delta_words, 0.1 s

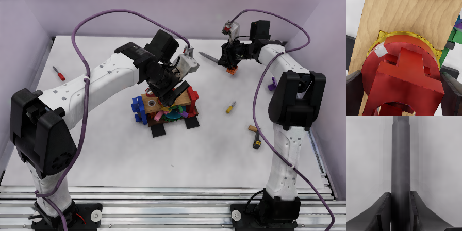R 230 648 606, -62 60 51, 64 0 77, 16. L -4 573 372, 40 87 28, 56 1 -83, 62. Camera 704, 3 89 46, 100 -3 0

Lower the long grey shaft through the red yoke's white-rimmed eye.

R up 18 away 1 tipaway 2 close 16 L right 2 near 1 tipaway 0 close 41
